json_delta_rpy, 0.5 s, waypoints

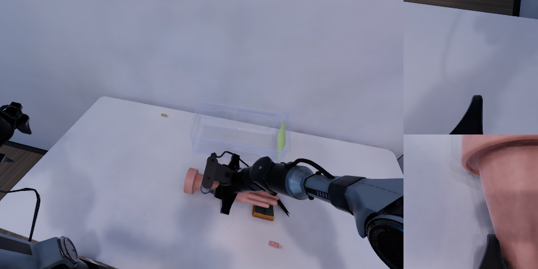R 316 53 36, 22 52 -82, 96 3 27, 42. L 202 566 178, 21 27 -94, 96 12 25, 77. Camera 2 5 603, 65 19 -74, 28 -96 0

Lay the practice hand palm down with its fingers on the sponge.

{"right": {"position": {"x": 0.2, "y": 2.4, "z": -4.0}, "rotation": {"roll": 0.4, "pitch": 0.1, "yaw": -0.5}, "grip": 0.36}, "left": {"position": {"x": 0.1, "y": 0.0, "z": 0.0}, "rotation": {"roll": 0.0, "pitch": -0.1, "yaw": 0.0}, "grip": 0.78}}
